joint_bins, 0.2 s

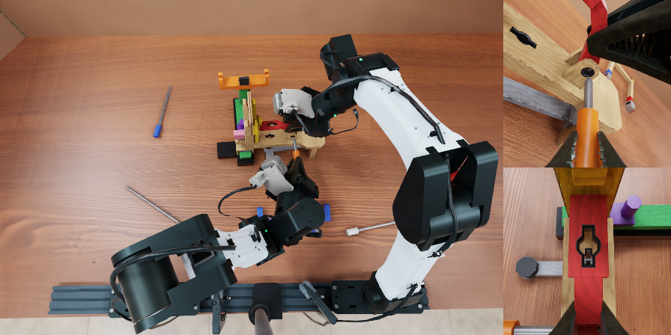R joints 13 115 93 -61 -35 -79, 376 -62 130, -4 58 -81, 100 7 0, 13. L joints -65 109 40 44 -49 -67, 295 -76 107, 94 -22 -28, 5 -70 71, 13. Camera 62 30 787, 31 0 -95, -1 -100 0

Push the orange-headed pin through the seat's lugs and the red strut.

128 128 129 128 128 128 1 128 128 128 128 128 128 2
